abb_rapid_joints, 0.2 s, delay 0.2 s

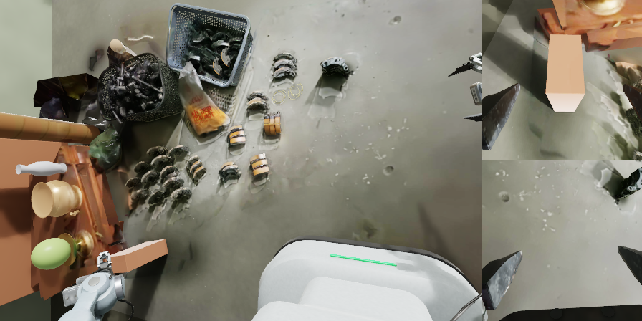R joints -29 39 -18 84 -5 7 -69, 446 -201 225, 2 50 -87, 93 32 20, 101. L joints -8 41 97 -102 -140 -25 -38, -84 811 316, -17 70 -69, 97 24 0, 101. Camera 295 -2 991, 1 41 -91, 0 -91 -41
T_ROB_R: MoveAbsJ [-28.5,38.7,-18.3,84.1,-4.9,7.0,-69.4], vmax, fine, tool0;
T_ROB_R: g_MoveTo 100.7;
T_ROB_L: MoveAbsJ [-7.9,41.3,96.5,-101.8,-140.5,-24.6,-37.6], vmax, fine, tool0;
T_ROB_L: g_MoveTo 100.5;

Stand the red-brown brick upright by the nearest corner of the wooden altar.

Stop;
